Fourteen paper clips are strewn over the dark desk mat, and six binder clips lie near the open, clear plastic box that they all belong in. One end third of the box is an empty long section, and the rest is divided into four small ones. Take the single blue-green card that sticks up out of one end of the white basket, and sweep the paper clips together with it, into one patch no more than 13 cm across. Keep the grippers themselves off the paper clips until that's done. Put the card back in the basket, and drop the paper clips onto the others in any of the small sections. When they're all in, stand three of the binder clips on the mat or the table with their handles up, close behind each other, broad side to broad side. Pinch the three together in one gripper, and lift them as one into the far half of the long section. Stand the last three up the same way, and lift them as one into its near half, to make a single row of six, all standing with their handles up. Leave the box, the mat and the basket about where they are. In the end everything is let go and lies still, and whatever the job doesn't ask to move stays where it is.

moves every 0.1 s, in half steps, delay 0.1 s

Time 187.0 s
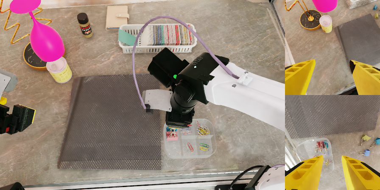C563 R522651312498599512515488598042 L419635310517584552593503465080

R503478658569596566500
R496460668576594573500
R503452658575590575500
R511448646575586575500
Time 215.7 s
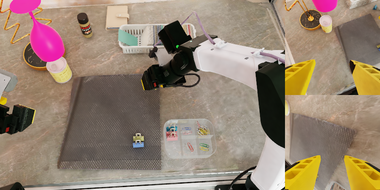C563 R508661342455589508584539537054 L419635310517584552593503465080

R538426635619478519500
R536418625619480514500
R542420613616484508500
R551422608611488504500
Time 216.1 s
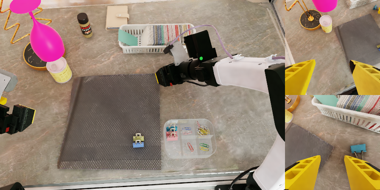C563 R519664354447574541578523558054 L419635310517584552593503465080

R548452587588492502500
R539486567567492498500
R519494549547492498500
R507486537534494498500
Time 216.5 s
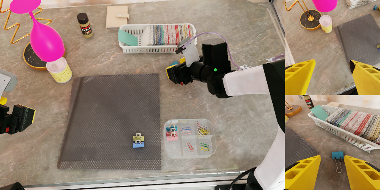C563 R526666360447563557577509563054 L419635310517584552593503465080

R499462535531494499500
R499456535530496501500
R501462531526498501500
R502464529524498500500
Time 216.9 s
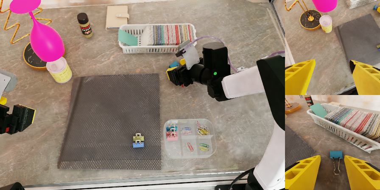C563 R526667361446560559576505565054 L419635310517584552593503465080

R501470525520498500500
R502478519513500500500
R500486513508500502500
R500492509
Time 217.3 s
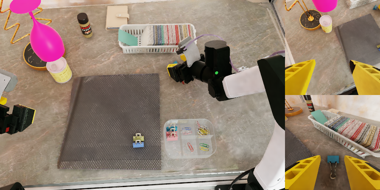C563 R526664363445555563575500566054 L419635310517584552593503465080

R501496507
R500498504
hold
hold
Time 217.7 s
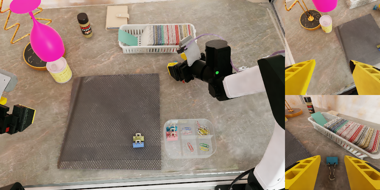C563 R527663364445554564575499566054 L419635310517584552593503465080

hold
hold
hold
hold
R499504497
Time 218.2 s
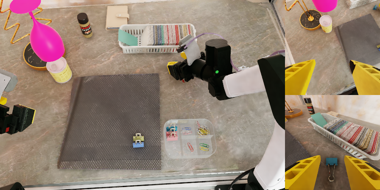C563 R526663365445553564575499566054 L419635310517584552593503465080

R499504497
R499518497
R496532498
R496534500502502501500
R494524504506502501500
R497514505508502502500
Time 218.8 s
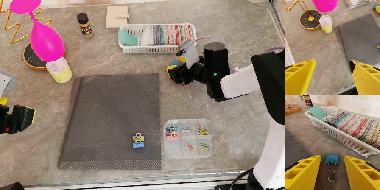C563 R527669364445556563575500566054 L419635310517584552593503465080

R498514504504502500500
R500512500
R500504500
hold
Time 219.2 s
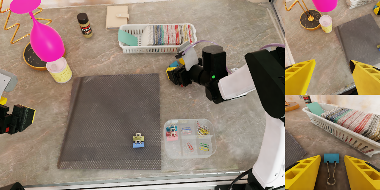C563 R526672365445555563575500566054 L419635310517584552593503465080

R499496502
R499496502
R499496502
hold
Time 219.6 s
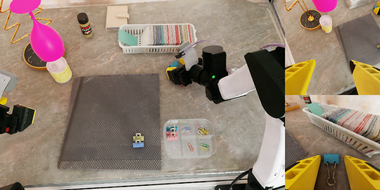C563 R526671365445555563575500566054 L419635310517584552593503465080

hold
hold
R502504496
R502506496
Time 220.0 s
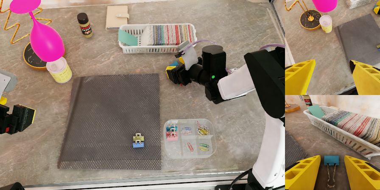C563 R526670365445554564575499566054 L419635310517584552593503465080

R503506495
R503506495
R503506495
R503506495
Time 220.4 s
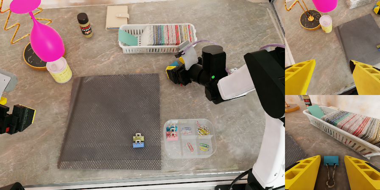C563 R526671365446554564576498565054 L419635310517584552593503465080

R502504496
hold
hold
R500500500499502502495
R500500500499502502495
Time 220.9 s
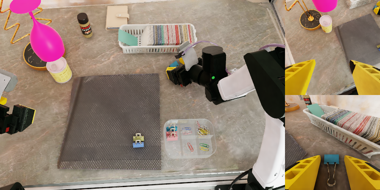C563 R526671365446554564576499565053 L419635310517584552593503465080

R500500500500500500492
R500500500500500500492
R500500500502500501492
R500500500502500501492
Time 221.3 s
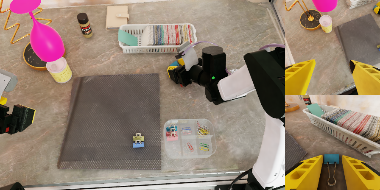C563 R526671365446554564576499565042 L419635310517584552593503465080

R500500500500500500492
R500500500500500500492
R499498502500500500492
R499498502500500500492
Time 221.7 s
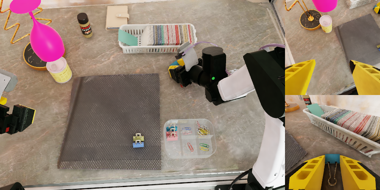C563 R526671365446554564576499565031 L419635310517584552593503465080

R499498502500500500495
R499498502500500500495
R499498502500500500506
hold
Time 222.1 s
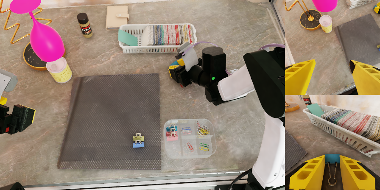C563 R526671365446554564576499565031 L419635310517584552593503465080

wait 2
R501474498498500499500
R504452497496500498500
R496442485483502499500
R487434476474502499500
R470448461456504499500
R457472442437506497500
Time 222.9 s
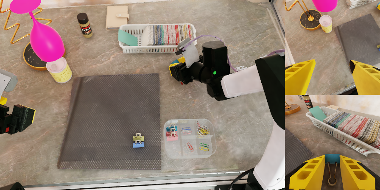C563 R525665363447559560577504564031 L419635310517584552593503465080

R455494421423508495500
R462504407412510494500
R472502400409514490500
R475496398411518487500
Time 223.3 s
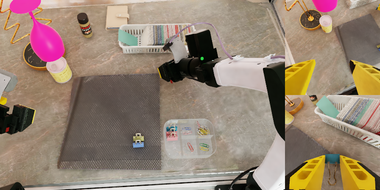C563 R515662354449578536578525557031 L419635310517584552593503465080

R470488386412520481500
R467490374410522471500
R474498364407524463500
R485508358404528455500
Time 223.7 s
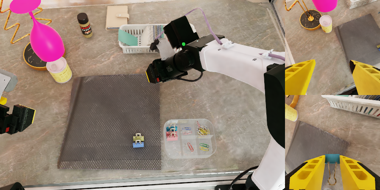C563 R506657345454588513583536543031 L419635310517584552593503465080

R501510348404532441500
R506500342408532432500
R496492348419530429500
R490488356428528428500
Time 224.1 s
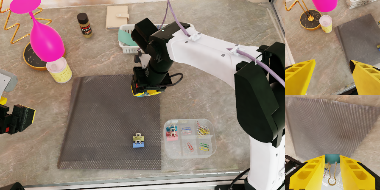C563 R496657329473595482593530521031 L419635310517584552593503465080

R497498379443524438500
R510510394453522445500
R531522415465516457500
R536530433472512469500
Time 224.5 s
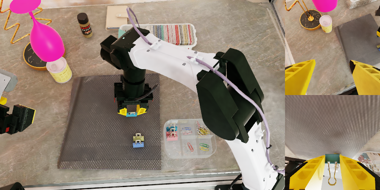C563 R488659315492592463599512509031 L419635310517584552593503465080

R536518453480508477500
R533512463482506483500
R524502472486504487500
R524500474487502490500
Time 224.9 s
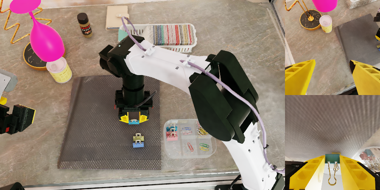C563 R490662312497591459600505504031 L419635310517584552593503465080

R524500474487502490500
R524500474487502490500
R520496476489502490500
R517494479488500492500
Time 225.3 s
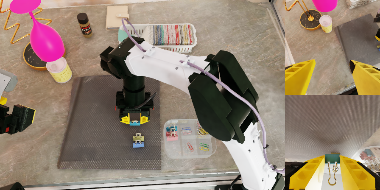C563 R491663311498591458600504504031 L419635310517584552593503465080

R513494482490500493500
R510496487494500495500
R505498494
hold
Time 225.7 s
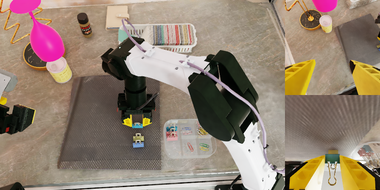C563 R493663309501589454600501503031 L419635310517584552593503465080

hold
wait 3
R495510496
R494518490
R491526487501500503500
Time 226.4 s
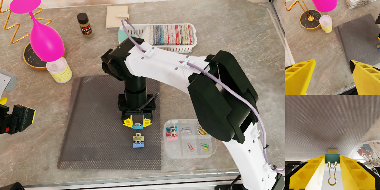C563 R493663308502589453600500503031 L419635310517584552593503465080

R487532490
R486530496506502507500
R488526503506502507500
R491520505506502507500
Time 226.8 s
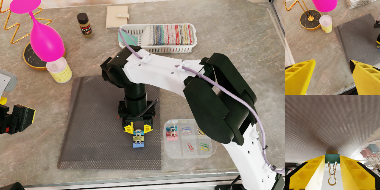C563 R494667304504587452600498504031 L419635310517584552593503465080

R491514505506502507500
R491510505506502507500
R490506506506502507500
R487500509507502508500
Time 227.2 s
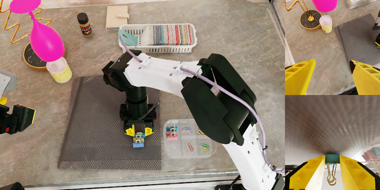C563 R494669304504587451600498504031 L419635310517584552593503465080

R487498509506500507500
R489498510506500507500
R489498510506500507500
R489498510506500507500
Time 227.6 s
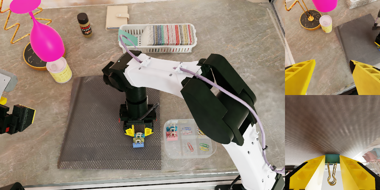C563 R494669304503588452600498504031 L419635310517584552593503465080

R492496507505500504500
R492496507505500504500
R492496507505500504500
R492496507505500504500
R492496507505500504500
R492496507505500504500
R492498507505500504500
R493498506
R496498503
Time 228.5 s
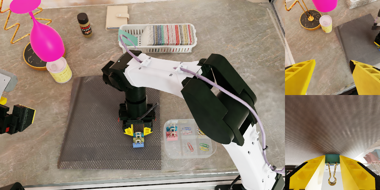C563 R493669304502588453600500504031 L419635310517584552593503465080

hold
R505498498
R506498496
R506498496
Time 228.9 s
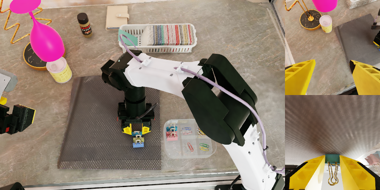C563 R492669305500589454600502503031 L419635310517584552593503465080

R508498497499500497514
R509498495
R512498493497500496531
R514496493497500496522
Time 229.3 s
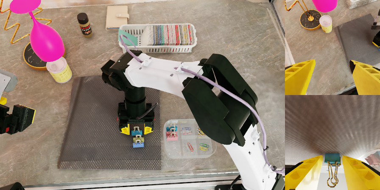C563 R492669305500589454600502503049 L419635310517584552593503465080

R513488506497500496512
R511480519
R513462528
R513444533496500494500
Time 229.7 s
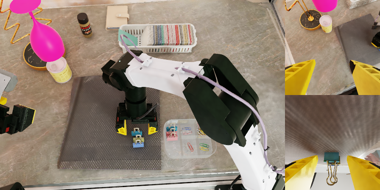C563 R492668305499589455600502503066 L419635310517584552593503465080

R518432537496498494500
R520426538496494494500
R522442515501468498500
R524462496507442503500
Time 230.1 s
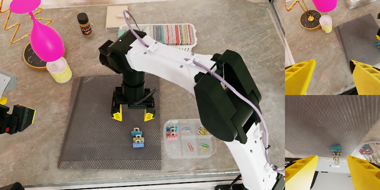C563 R489656313494591459600508503066 L419635310517584552593503465080

R529486476514412509495
R525488470521392517495
R517486468527378522492
R504488482534372527495
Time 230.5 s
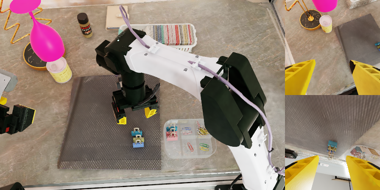C563 R492653308504593464591512539060 L419635310517584552593503465080

R497492492536370526500
R494496495537370524500
R493496492536374522500
R492496489535378519500
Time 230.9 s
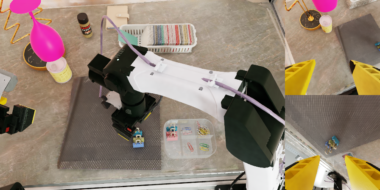C563 R493651301507598482550512586057 L419635310517584552593503465080

R496508489527402513500
R502522492519422507500
R501524503513452501500
R499518511509470500500
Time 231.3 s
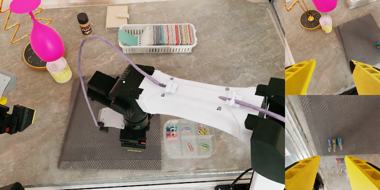C563 R495652296506600495507504600057 L419635310517584552593503465080

R493506514508482502500
R495504511505488503500
R498504508504492500500
R499504506503492499500
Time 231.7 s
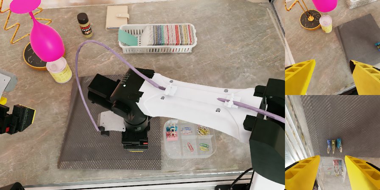C563 R494653296505600498499502600057 L419635310517584552593503465080

R499502506503494499500
R500502504
R500502504
hold
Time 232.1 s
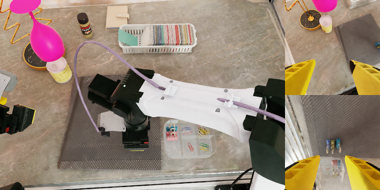C563 R494653297505600499496501600057 L419635310517584552593503465080

hold
hold
R497520505
R496540509500502500500
R498552508
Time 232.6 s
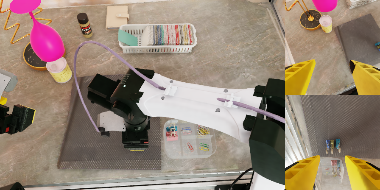C563 R494654297504600500496500600057 L419635310517584552593503465080

R503560504
R501550503
R499536502
R499526502
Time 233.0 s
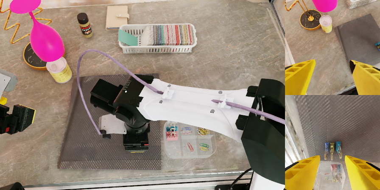C563 R494658297503600501496500600057 L419635310517584552593503465080

R502522501
R504522500496502494500
R507522499496502494500
R507520499496502494500
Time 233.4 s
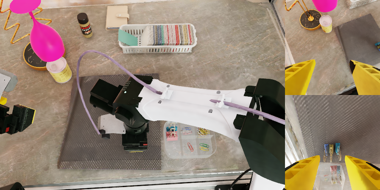C563 R493660298503600501496499600057 L419635310517584552593503465080

R504512500
R502504501
hold
hold
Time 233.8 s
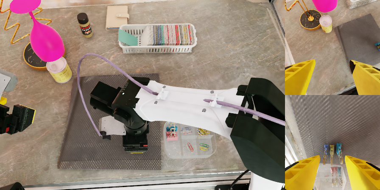C563 R494662298505600500496501600057 L419635310517584552593503465080

hold
R500500500500500500495
R500500500500500500495
R500500500500500500492
R500500500500500500492
R500500500500500500492
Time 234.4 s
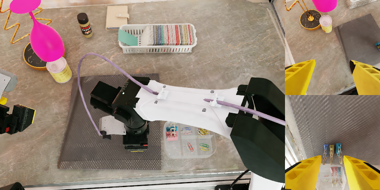C563 R494662298505600500496501600048 L419635310517584552593503465080

R500500500500500500492
R500500500500500500492
R500500500500500500492
R500500500500500500492
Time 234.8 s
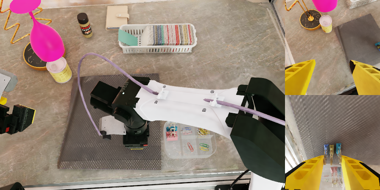C563 R494662298505600500496501600036 L419635310517584552593503465080

R500500500500500500492
R500500500500500500492
R500500500500500500492
R500500500500500500492
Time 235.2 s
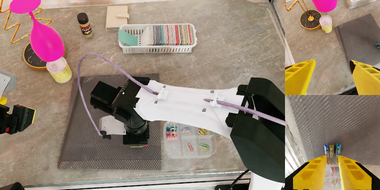C563 R494662298505600500496501600024 L419635310517584552593503465080

R500500500500500500492
R500500500500500500492
R500500500500500500492
R500500500500500500493
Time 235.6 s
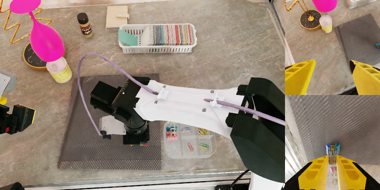C563 R494662298505600500496501600016 L419635310517584552593503465080

R501500498500500500493
R500500500500500500495
R500500500500500500506
hold
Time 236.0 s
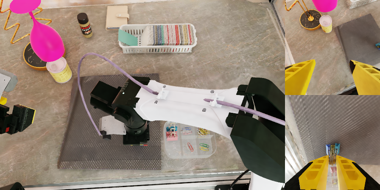C563 R494662298505600500496501600015 L419635310517584552593503465080

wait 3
R506474496
R511448492
R519424487499500497500
R526402483
R542392478
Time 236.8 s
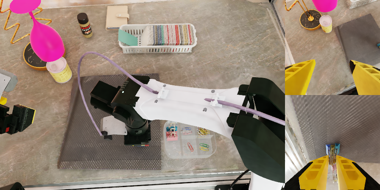C563 R495659297508600498496502600015 L419635310517584552593503465080

R561396469
R578408462
R589428456501500503500
R598460460498498499500
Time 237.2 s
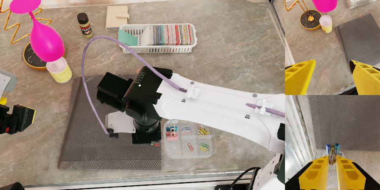C563 R502646294504600500496500600015 L419635310517584552593503465080

R602480466498496499500
R576502479
R548512487500494500500
R522520495501492503500
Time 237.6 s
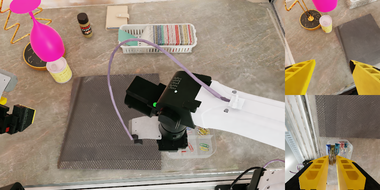C563 R516645289507600499497501600015 L419635310517584552593503465080

R508522502504494506500
R504512511505496509500
R503502517506496511500
R505494522505496509500
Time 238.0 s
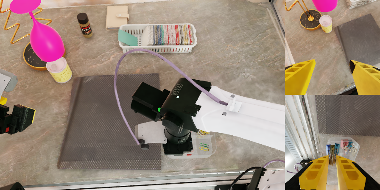C563 R519651289509600497496503600015 L419635310517584552593503465080

R508492521505496509500
R503490512503496508500
R499490506504496506500
R497488501504494506500
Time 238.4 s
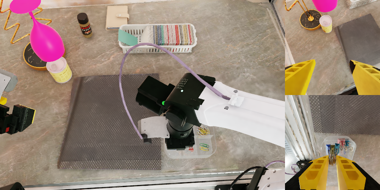C563 R521651292508600498496502600015 L419635310517584552593503465080

R498488499504496506500
R498488499504496506500
R498488499504496506500
R498488499504496506500
